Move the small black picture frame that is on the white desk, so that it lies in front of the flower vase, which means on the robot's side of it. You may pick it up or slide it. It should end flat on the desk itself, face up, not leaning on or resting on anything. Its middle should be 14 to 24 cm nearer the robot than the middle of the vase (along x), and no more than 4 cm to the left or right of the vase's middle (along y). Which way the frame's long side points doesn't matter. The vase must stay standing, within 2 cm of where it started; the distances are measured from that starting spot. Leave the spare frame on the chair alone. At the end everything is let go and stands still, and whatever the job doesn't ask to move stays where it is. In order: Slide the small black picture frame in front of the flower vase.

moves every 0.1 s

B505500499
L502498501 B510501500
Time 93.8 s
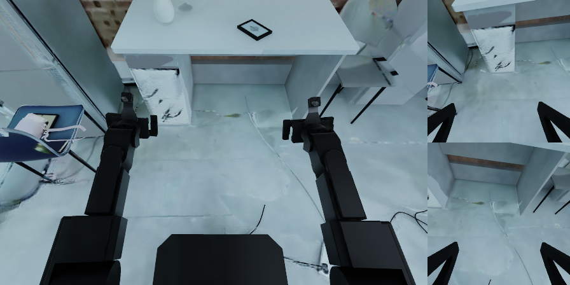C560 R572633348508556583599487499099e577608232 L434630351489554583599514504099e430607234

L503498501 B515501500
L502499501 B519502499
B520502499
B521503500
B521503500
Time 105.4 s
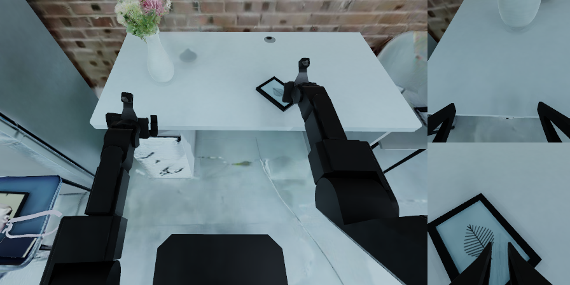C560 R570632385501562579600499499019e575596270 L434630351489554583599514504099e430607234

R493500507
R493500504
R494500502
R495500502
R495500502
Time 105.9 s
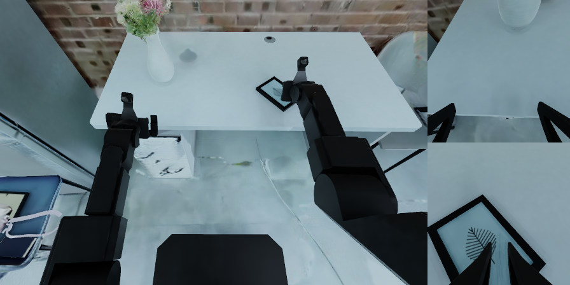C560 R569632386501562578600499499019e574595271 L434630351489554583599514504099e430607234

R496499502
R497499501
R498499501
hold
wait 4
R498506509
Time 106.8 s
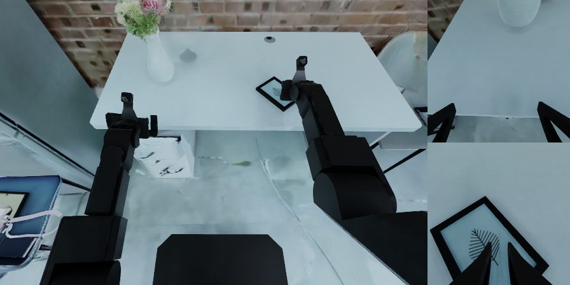C560 R568632387500561579600500499019e574594273 L434630351489554583599514504099e430607234

R497511517
R497515514
R499518505
R501521498
R501520496
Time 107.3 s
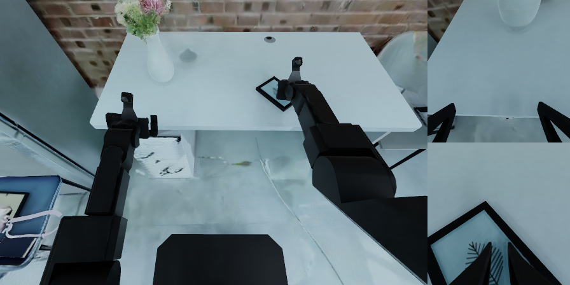C560 R567636393500560580600501499019e573590279 L434630351489554583599514504099e430607234

R494514495499498499500
R486515492498497499500
R475512489498495499500
R466512485498494499500
R463512482498493499500
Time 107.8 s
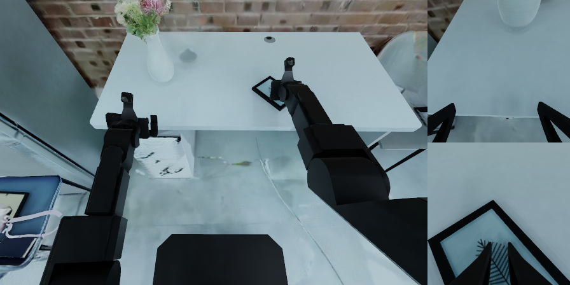C560 R558636392496559580600501504019e570591279 L434630351489554583599514504099e430607234

R463511483498493499500
R465511483498493499500
R465512483498493499500
R465511483498494499500
R465511482498494499500
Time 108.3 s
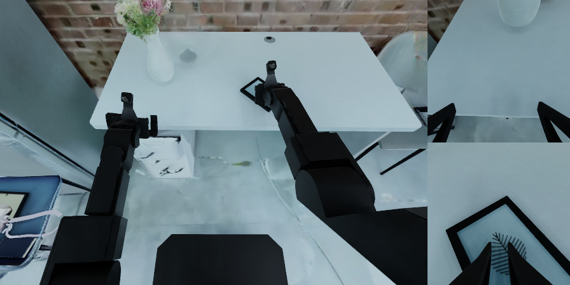C560 R544636389488559580599501513019e565594275 L434630351489554583599514504099e430607234

R464511482498493499500
R465512482498493498500
R466512483498494498500
R465512483498494499500
R465511482498493499500e494504495
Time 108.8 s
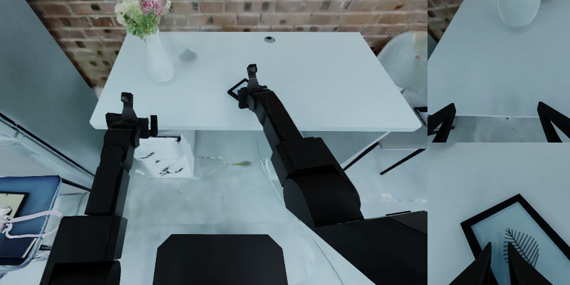C560 R525636384480559578597501524019e558596273 L434630351489554583599514504099e430607234

R466512482498493499500e496503495
R468511482498493499500
R470512483498494499500
R465512482498494499500
R463511482498493499500
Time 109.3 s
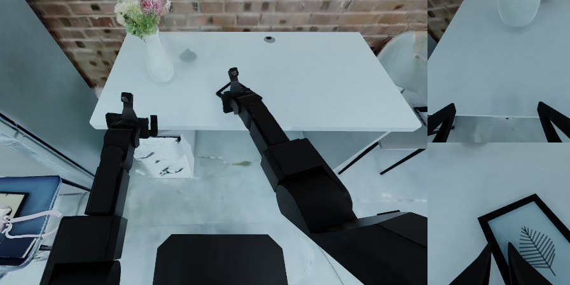C560 R511636380473559576594501533019e555596273 L434630351489554583599514504099e430607234

R472512484497495499500
R482512487498496498500e499500500
R493499493498498498500e506499502 L512500504499502500460
R499485498498498498500 L524499508499505499460
R520478500500503498540 L537496514500507498460
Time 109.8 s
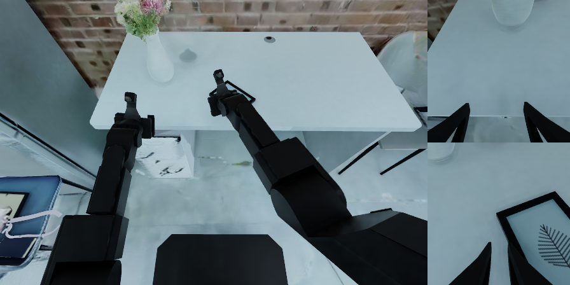C560 R500635376469563571592502539026e553596273 L438630352492555583599514501057e431607235

R532475497502507499540 L542495518499507497460
R536478492502508500540 L543497518499507498471
R526492491501505500540e519508487 L528498512500505499487
R530494492501505500536e522506488 L528500510499505499500
R536493489501506498520 L531501512498506499500
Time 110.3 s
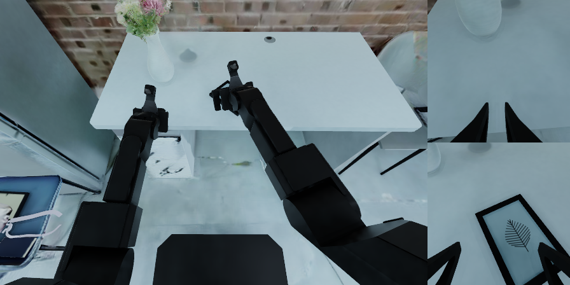C560 R510627374475562574595501531094e558598270 L451629357499557582599511493019e435608241

R538489487502507500506 L542498517498508498500
R525497488501504500500 L530496513500505498500
R531497491500506500500 L528498512500505499500
R538495490500508500500 L531503511498506499500
R544495486501509500500 L542501515498508498500
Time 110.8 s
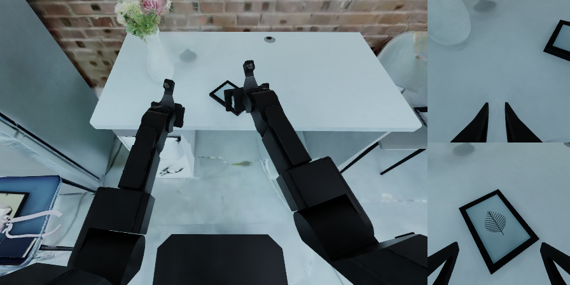C560 R523623369482561577598501522099e565602262 L467630363510559580598508481019e440607249

R533499489500506499500e519504486 L530497512499505498500
R532499490500505499500e518503487 L528498511499505499500
R535497489500506499500 L532501512498506499500
R539497485501508499500 L542501515498507498500
R531501488500506499500 L532498512500505498500
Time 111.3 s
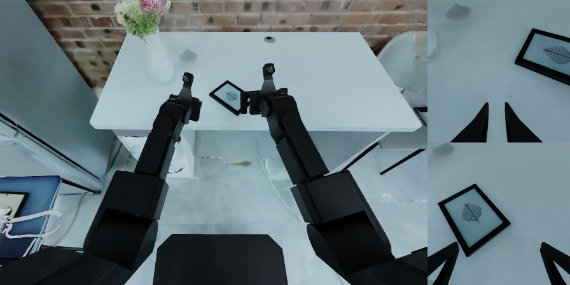C560 R534621364488561578599502514099e570604256 L480630367518560578596506473019e445605256

R533500488500506499500 L529500510499505499500e504492519
R538498488501507499500 L531503511498506499500e503490523
R545499484500508499500 L538501515498508500500
R534502488499506499500 L522499512499505500500
R525499492500504499500 L528500509499505498500
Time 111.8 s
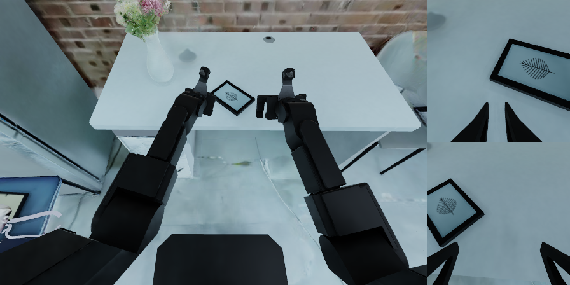C560 R548621359496562579600501505099e576605250 L493630373526561575593504465019e449601266

R519498494501504500500 L530504508498505498500
R520500492501504500500 L532503510498506499500
R521503492499504499500 L529498510499505498500e506488522
R519502493499503499500 L521499508499504499500e502489518
R515500496 L514502506500504502500
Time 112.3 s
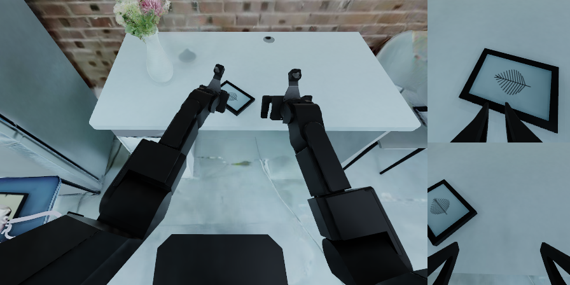C560 R552621358498561579600501502099e577605248 L505631376533562571591500458019e452597273

R512500496 L510502505
R511502496 L511501504499502500500
R510502496 L514498504
R510502496 L513497505500502499500
R510502496 L513497505e499491513
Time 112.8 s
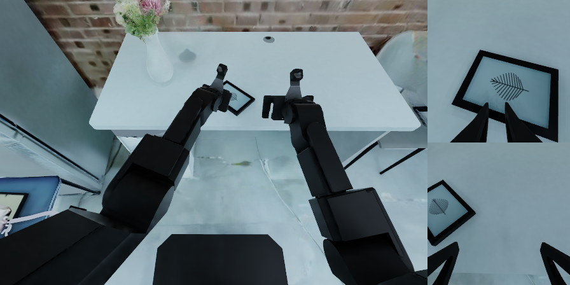C560 R553621358498561579600501501099e577605247 L508632377535562570590499457019e454595275

R508502497 L512499504500503500500e498490513
R505500499 L507498504501504503500
R502499499 L495500505
L494500503
L495500503
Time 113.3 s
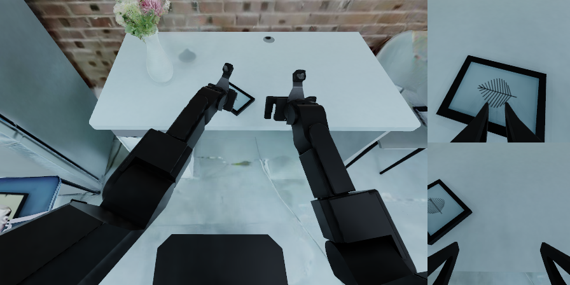C560 R554621357499562579600501500099e578605246 L513631377538562569588498453019e454593278

L495500503
L495500503
L495500503
L497500503
L499499502
hold
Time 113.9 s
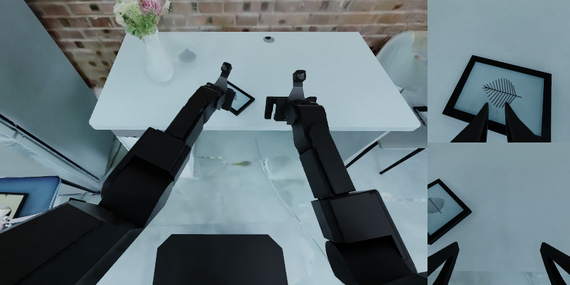C560 R554621357499562579600501500099e578605246 L511631378536562569589500454019e453592280

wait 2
L513502508500506500500
L526504516500512500500
L518503514499508500500
L524506512498508500500
L533516509498513498500
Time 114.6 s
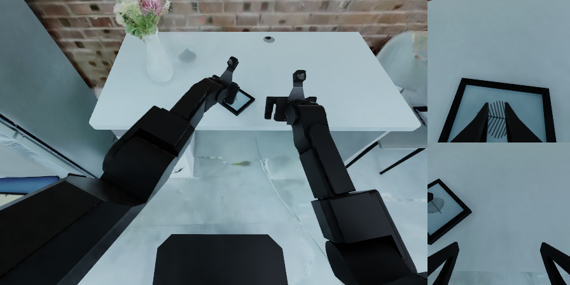C560 R554621357499562579600501500099e578605246 L517630385546559566582502442019e455584289

L524518505495508501500
L511513503496502501500
L506519497
L504526491495501502500
L504518491495501502500e515488508
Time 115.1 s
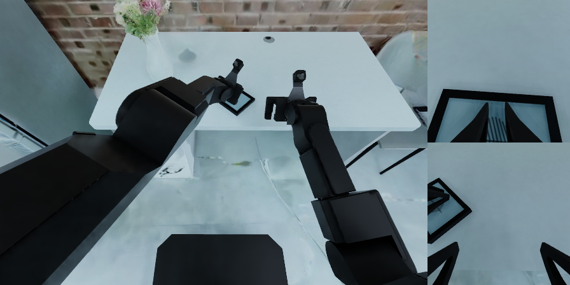C560 R554620357499562578600501500099e578605246 L522636388550561561577500437019e466566302

L505515494e507503501
R500502501 L498517491498498500500
R500501502 L492517489498497500500
L480515484497495500500e462560465
Re500503501 L470515479496493501500e451572455
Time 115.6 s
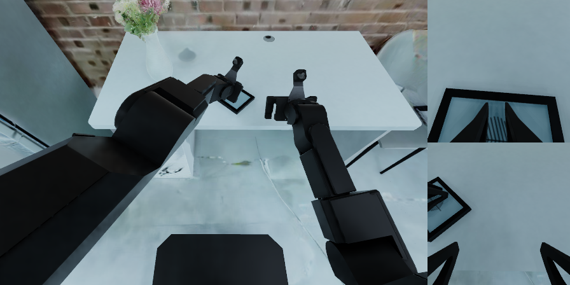C560 R554620357499562578600501500099e578605246 L520635389547562563579502439020e464569300

L457516475499492498500e446572450
L454514476498491498500
L457515479498491499500
L462515481497491499500
L464515480498492498500
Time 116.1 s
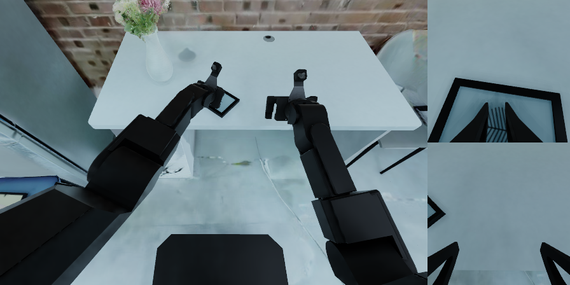C560 R555620357499562578600501500099e578605246 L502635384538561570587502450020e447588284

L461515480498491498500
L460516481497491499500
L461515480497491499500
L461515480497491499500
L461516479497492499500e478516474
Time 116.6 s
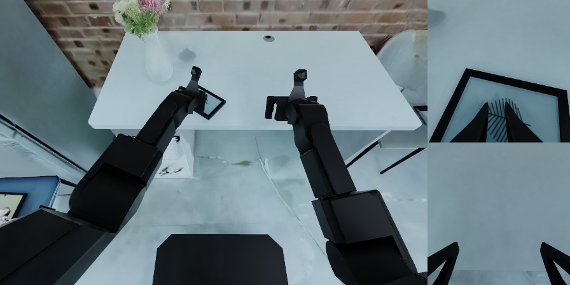C560 R555620357499562578600501500099e578605246 L485635380529560575593502463020e438594274

L460516480497492499500
L459515480497491499500
L460515479496491499500
L462516479497491499500
L461516479497491499500
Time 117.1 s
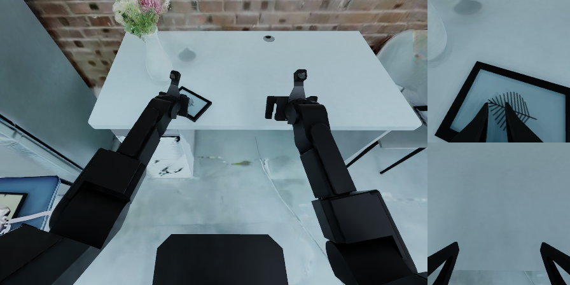C560 R555620357499562578600501500099e578605246 L470635376520560578596502474020e431597267

L460516478496491499500
L459515478497491499500
L460516479497491499500
L461516478497491499500
L464515479496492499500
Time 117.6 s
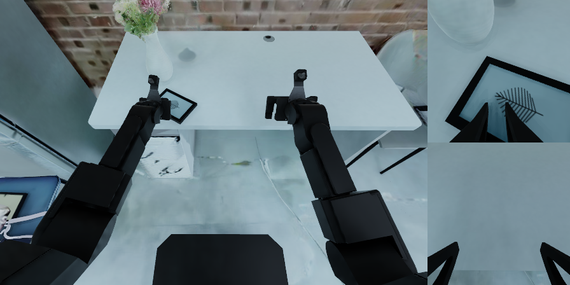C560 R555620357499562578600501500099e578605246 L453635372509559580599502487020e425599259

L474516481496494499500
L477516483497495499500
L480516483497495498500
L478516482496495499500
L480515483496496499500
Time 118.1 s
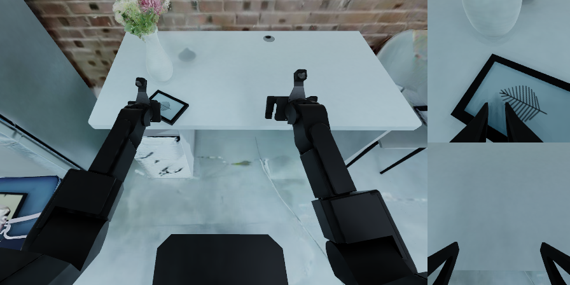C560 R555620357499562578600501500099e578605246 L443635369504560580600501494020e422599255

L484515485497497499500
L486516485497497499500
L487516485497497499500
L487516485496496499500
L486516485496496499500
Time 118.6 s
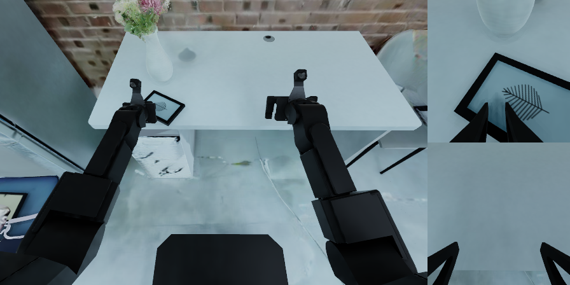C560 R555620357499562578600501500099e578605246 L439635368501559580600501498020e420599254

L488515486497497499500
L490516486497498499500
L492516486496498499500
L494516487496498499500
L495515487497499499500
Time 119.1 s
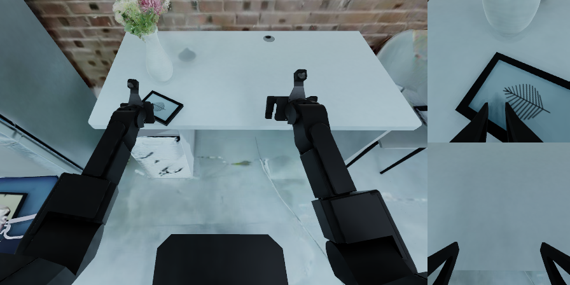C560 R555620357499562578600501500099e578605246 L437635367500559580600502499020e420599253

L495516487497499499500
L495516487496499499500
L496515489496499499500
L496515489496499499500
L497515489496499499500
L498502495497499499500
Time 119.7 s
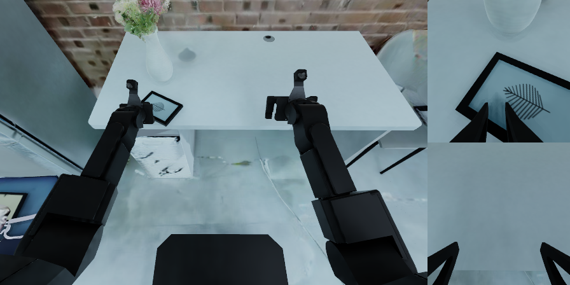C560 R555620357499562578600501500099e578605246 L437635367500560580600501499020e419599252

L500489501497499499500
L501473491498499500540
L501458482501500500540
L503459475505501499540
L501475473504501499540
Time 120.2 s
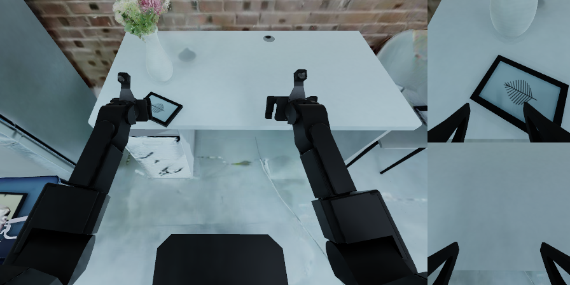C560 R555620357499562578600501500099e578605246 L436625360499563577600501501064e417599248

L503488475502501499536
L502489481502500499520
L501488486502500499506
L500491489
L499494489
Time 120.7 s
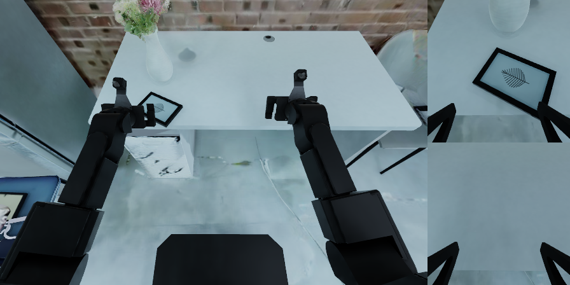C560 R555620357499562578600501500099e578605246 L436622351500563578600501500099e415601240

L499497489
L500496490
L500496491
L500495491
L500497493
